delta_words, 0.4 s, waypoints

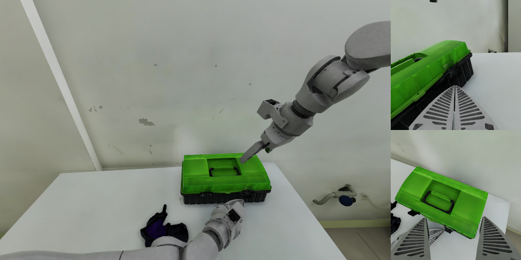R 221 380 459, -19 91 36, 89 1 46, 118. L 180 577 401, 57 37 73, 66 32 -68, 0. Base. Camera 626, 0 50 86, 100 1 0

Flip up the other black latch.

R right 0 tipaway 0 open 2 L right 6 down 3 away 6 tipaway 0 B500500500
